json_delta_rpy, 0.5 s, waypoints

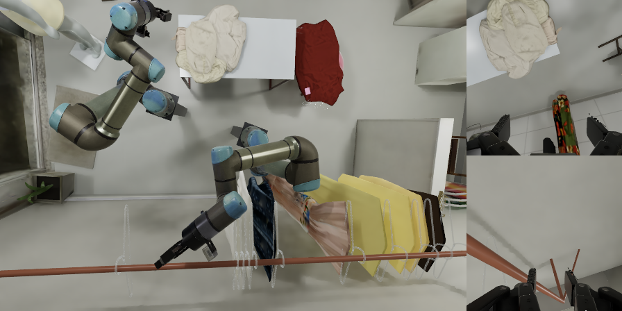R -462 -19 1182, -87 49 -8, 11 36 93, 37. L 374 355 785, 51 -2 -86, 3 100 -1, 88. Camera 4 -11 1910, -10 -14 -99, 35 -93 9

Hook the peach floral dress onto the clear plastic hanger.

{"right": {"position": {"x": 49.9, "y": -192.0, "z": 18.9}, "rotation": {"roll": -19.8, "pitch": 5.9, "yaw": -4.3}, "grip": 0.41}}
